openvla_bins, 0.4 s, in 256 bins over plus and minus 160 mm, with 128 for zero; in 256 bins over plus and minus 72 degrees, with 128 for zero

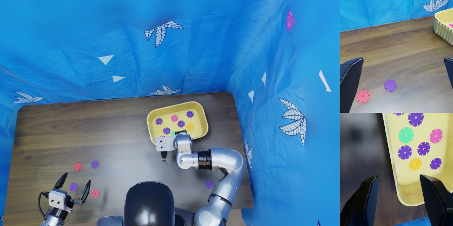R 40 104 968, -3 5 100, -7 -100 5, 40. L -319 230 889, 29 -78 55, 96 27 -13, 82. Camera 1091, -1 -32 -95

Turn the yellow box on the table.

122 134 146 121 144 111 124 128 128 128 128 128 128 255
